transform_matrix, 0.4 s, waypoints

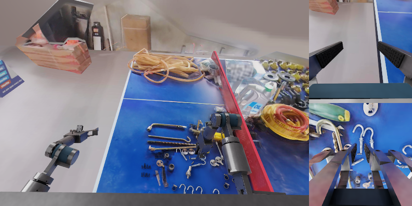R 429 -264 46, 0 -1 -100, -100 0 0, 22. L 570 401 101, 72 2 -69, 2 -100 0, 93. Base. Camera 54 3 898, 69 -1 -73, 1 -100 2
right matrix: 0.001 -1.000 0.003 0.429 -1.000 -0.001 -0.007 -0.264 0.007 -0.003 -1.000 0.046; gripper: 0.022
left matrix: 0.689 0.018 0.724 0.570 0.010 -1.000 0.015 0.401 0.724 -0.003 -0.689 0.101; gripper: 0.093
base: 0.000 0.000 0.000

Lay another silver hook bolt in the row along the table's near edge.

right matrix: -0.003 -1.000 0.004 0.428 -1.000 0.003 -0.005 -0.262 0.005 -0.004 -1.000 0.019; gripper: 0.024
left matrix: 0.689 0.019 0.724 0.570 0.010 -1.000 0.016 0.401 0.725 -0.003 -0.689 0.101
